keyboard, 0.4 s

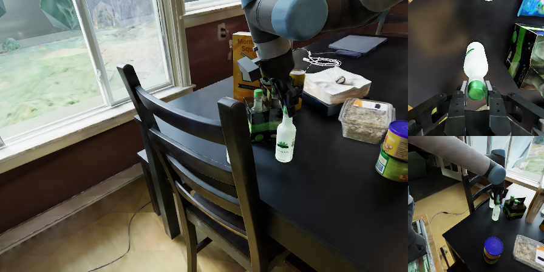R 192 316 609, 31 95 5, -17 0 99, 24. Camera 482, -4 53 84, 100 8 0

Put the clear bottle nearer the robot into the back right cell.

> a1 r92 x24
